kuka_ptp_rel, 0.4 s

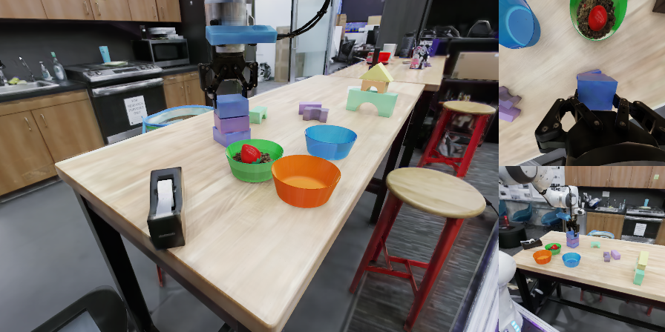R joints 9 20 -6 -102 3 123 25, 641 46 99, -1 1 -100, 39 92 0, 73. Camera 153 425 266, 65 -58 -49, -68 -74 -1

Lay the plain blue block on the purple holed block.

PTP_REL {A1 -0.24, A2 -0.11, A3 0.21, A4 -0.01, A5 -0.07, A6 -0.04, A7 -0.01}
GRIP(32.9)
